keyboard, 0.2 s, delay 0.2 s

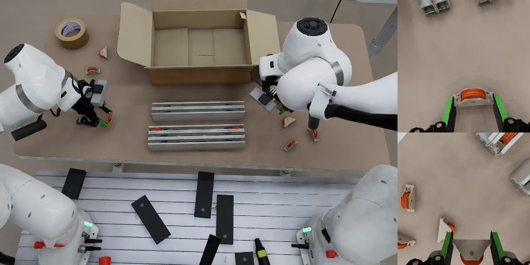R 243 938 545, -4 100 -3, -71 -1 70, 50. L -301 993 532, 47 88 -7, -14 0 -99, 50. Camera 1026, 0 90 43, 100 0 0

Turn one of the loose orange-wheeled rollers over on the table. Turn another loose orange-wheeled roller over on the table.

R> a3 s8 i5 q6 l3 x41 L> f7 w1 k2 e6 l5 x40
